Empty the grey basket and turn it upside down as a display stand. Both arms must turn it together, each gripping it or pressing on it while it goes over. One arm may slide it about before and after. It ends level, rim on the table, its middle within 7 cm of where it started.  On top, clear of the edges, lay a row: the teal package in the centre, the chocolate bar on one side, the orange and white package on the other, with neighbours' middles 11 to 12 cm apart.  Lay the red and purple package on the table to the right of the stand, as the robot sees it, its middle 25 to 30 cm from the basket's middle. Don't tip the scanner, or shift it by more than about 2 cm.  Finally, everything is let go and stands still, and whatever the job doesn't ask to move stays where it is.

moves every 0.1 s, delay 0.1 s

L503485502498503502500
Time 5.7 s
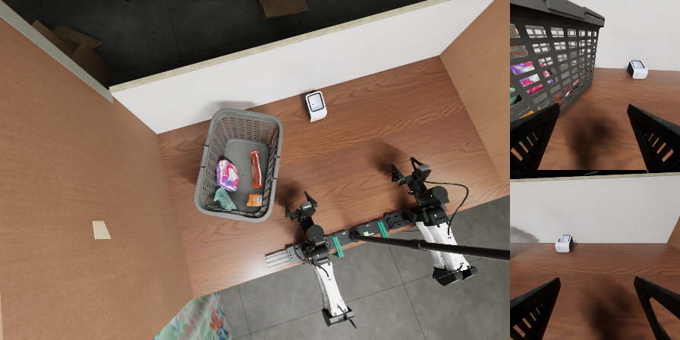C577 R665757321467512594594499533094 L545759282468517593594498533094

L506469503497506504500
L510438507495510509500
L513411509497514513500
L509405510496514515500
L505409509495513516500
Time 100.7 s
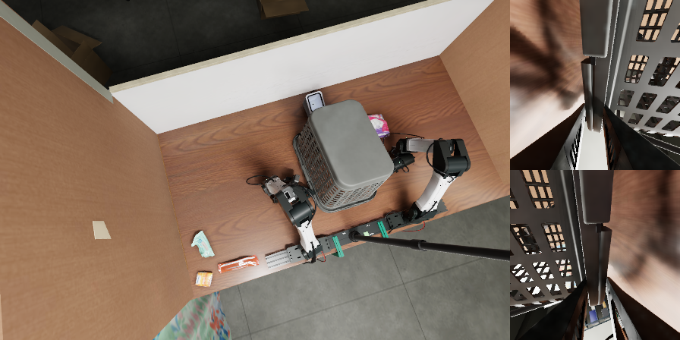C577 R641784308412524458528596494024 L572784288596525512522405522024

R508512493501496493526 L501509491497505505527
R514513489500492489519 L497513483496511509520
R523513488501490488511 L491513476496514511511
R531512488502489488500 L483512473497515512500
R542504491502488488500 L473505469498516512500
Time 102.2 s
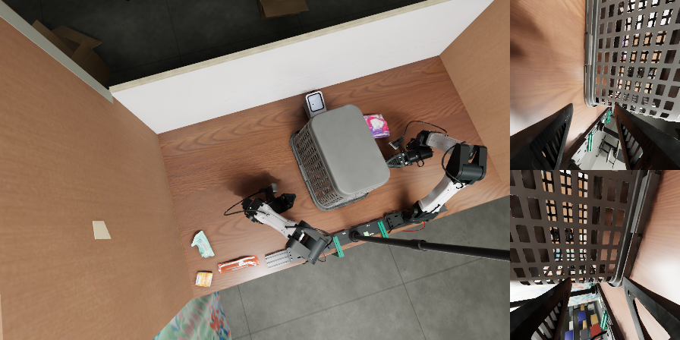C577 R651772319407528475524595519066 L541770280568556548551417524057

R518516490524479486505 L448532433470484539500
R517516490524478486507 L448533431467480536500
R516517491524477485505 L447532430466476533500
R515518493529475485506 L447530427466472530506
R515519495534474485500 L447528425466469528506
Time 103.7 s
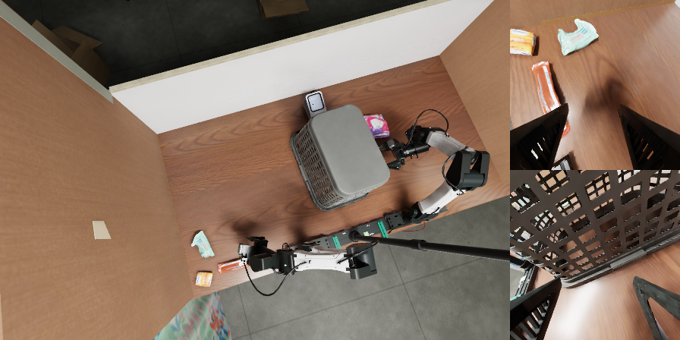C577 R647775327415547478494532594091 L491775227434573520514486598069

R506527513531478484500 L504507436483466506500
R505529515527480484500 L506505441484468505500
R510528511519485483500 L506505450484474502500
R515527506512489482500 L505505457484479498500
R518526503507493481500 L504505462484482496500
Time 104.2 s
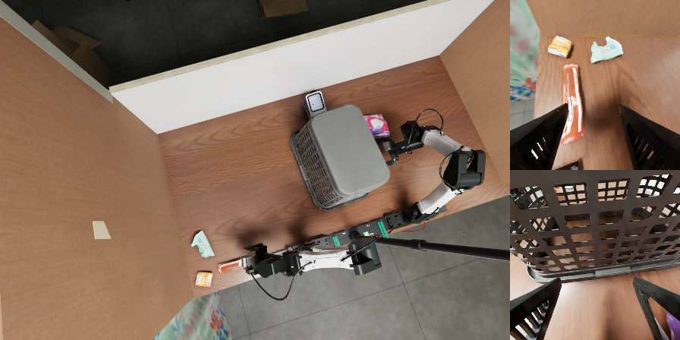C577 R643776331416550480478502597091 L491776217424564505494485599070

R518525503506494481500 L503504464483483496500
R518525503506494480500 L503504464483484496500
R518525503506494480500 L503504465483484496500
R518524501504495481500 L503504466483485497500
R517522499502495483500 L503503468484486497500
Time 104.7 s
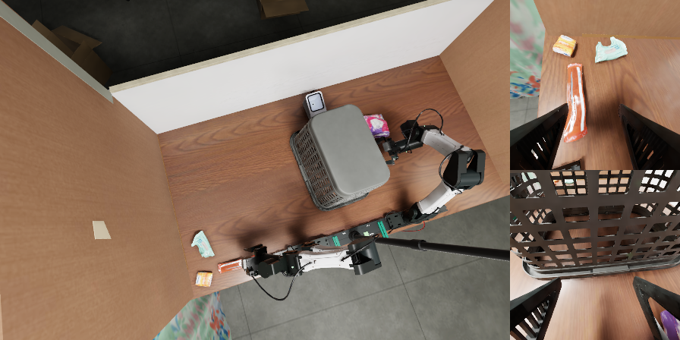C577 R643777333418553480476499597091 L491776215424565501490486599070

R515520498502496484500 L504503471486487497500
R514518498501496486500 L504503474488488497500
R512515497501497488500 L504502478489490498500
R510511497501498491500 L503501481491491498500
R508509497500498493500 L503500484493492499500
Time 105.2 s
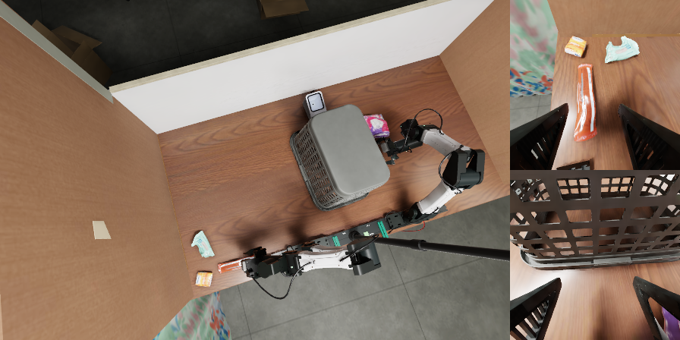C577 R646781333423561479473499596091 L491777211425566492484494599070

R505506497500499495500 L503500487495493499500
R503504498500499497500 L502500490496495499500
R502502498 L501500494497497500500
R500500499 L501500497
hold
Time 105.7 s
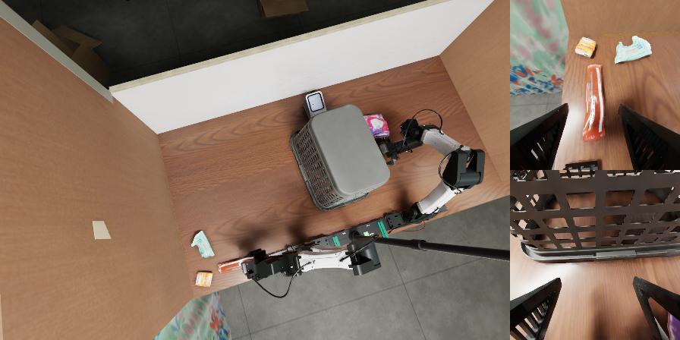C577 R647783332427565478472501596091 L492777208426566484478500598070

hold
hold
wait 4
R489502504500499501500
R478504509500497501500
R470506512499497501500
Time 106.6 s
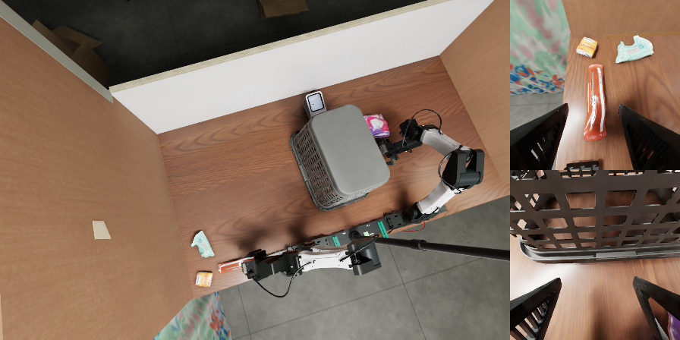C577 R646783333428565477470500595091 L492777207427566483478501598070

R468505514498498501500
R473502509
R477499505498502501500
R479497500497503501500
R478497497497503501500
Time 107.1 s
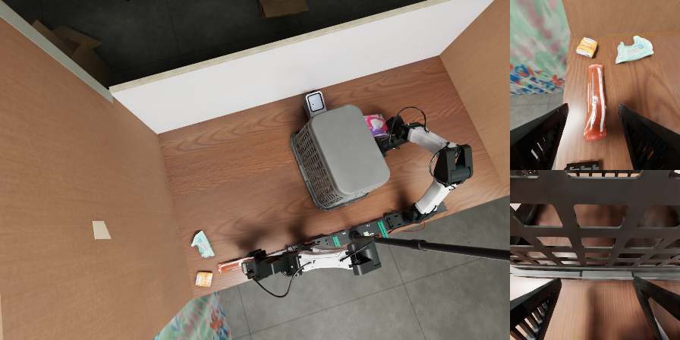C577 R634786335429566474464499593091 L492777207427566483478501598070

R475496493496503502500
R473496489495504502500
R468496483494504503500
R461494478494504503500
R452493472493505503500
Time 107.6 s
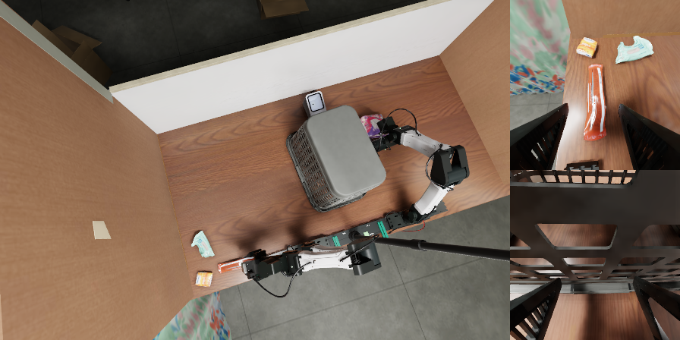C577 R624787335427564477466496594091 L492777207427566483478501598070

R447492469492506503500
R444494467489508503500
R445495467488509502500
R446496469487509502500
R447497472487509500500
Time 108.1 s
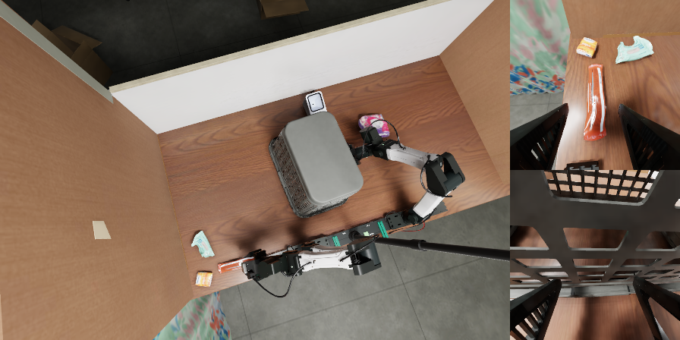C577 R602786328421559480469490595091 L492777207427566483478501598070

R450497477488508500500
R453498483489508501500
R462501490490507500500
R467501495492506500500
R478498500495505500500
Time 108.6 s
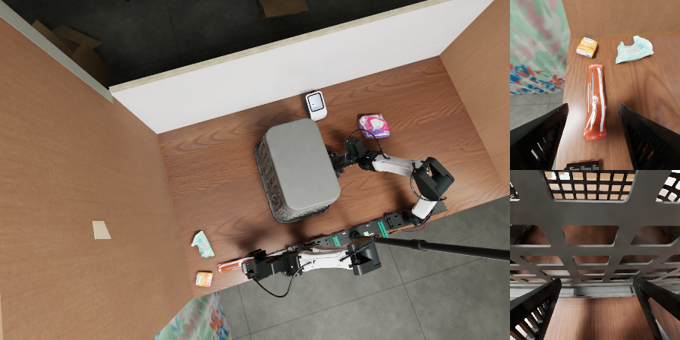C577 R582786318419554480473496596092 L492777207427566483478501598070

R487497503497504500500
R493496505499504500500
R494496506500503500500
R494496506
R494495506
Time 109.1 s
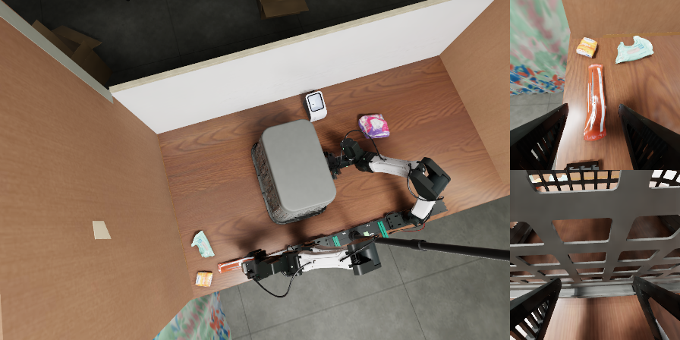C577 R578787316418554479476501597092 L492777207427566483478501598070

R494495506
R495495505
R497496504
R498496503
R499496502
